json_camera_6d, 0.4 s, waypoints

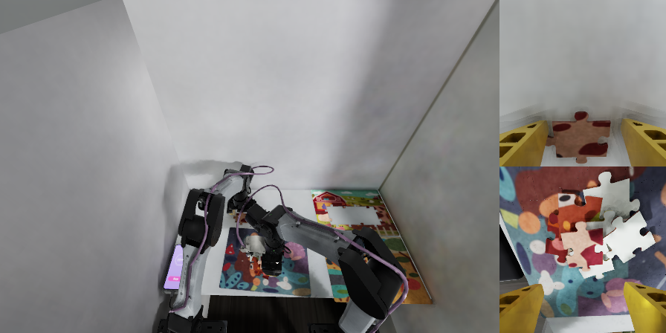R 78 313 747, 3 71 71, 14 -70 70, 73. L -31 200 943, 5 65 76, 100 -1 -6, 66. Camera 821, -3 -71 -71
{"right": {"position": [0.078, 0.313, 0.747], "rotation": [-0.990, -0.077, 0.117, 0.137, -0.704, 0.697], "gripper": 0.073}, "left": {"position": [-0.031, 0.200, 0.943], "rotation": [0.035, -0.759, 0.650, 0.998, -0.007, -0.062], "gripper": 0.066}}

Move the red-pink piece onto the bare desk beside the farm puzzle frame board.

{"right": {"position": [0.072, 0.319, 0.742], "rotation": [-0.662, -0.523, 0.537, 0.749, -0.439, 0.495], "gripper": 0.072}, "left": {"position": [-0.029, 0.196, 0.942], "rotation": [0.014, -0.770, 0.638, 0.998, -0.024, -0.051], "gripper": 0.067}}
